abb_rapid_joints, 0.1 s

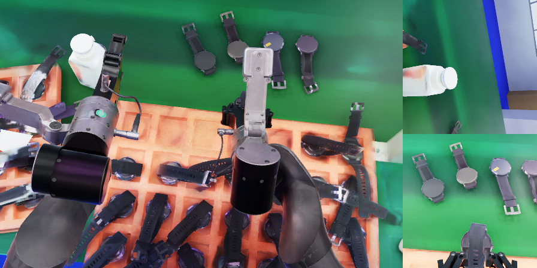R joints 11 7 -39 -100 49 43 -58, 486 -52 66, 74 0 -68, 1 -100 0, 19. L joints 1 13 19 -119 -85 -17 56, 501 169 177, 89 3 -45, 45 -17 88, 65. Camera 155 7 769, 36 2 -93, 8 -100 0
T_ROB_R: MoveAbsJ [11.5,7.1,-39.0,-99.9,49.0,42.8,-58.4], vmax, fine, tool0;
T_ROB_R: g_MoveTo 18.8;
T_ROB_L: MoveAbsJ [0.7,13.3,19.4,-119.0,-85.0,-17.1,55.8], vmax, fine, tool0;
T_ROB_L: g_MoveTo 64.5;

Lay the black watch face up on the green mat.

T_ROB_R: MoveAbsJ [12.2,6.9,-38.8,-99.2,49.2,42.8,-58.1], vmax, fine, tool0;
T_ROB_R: g_MoveTo 0.0;
T_ROB_L: g_MoveTo 63.9;
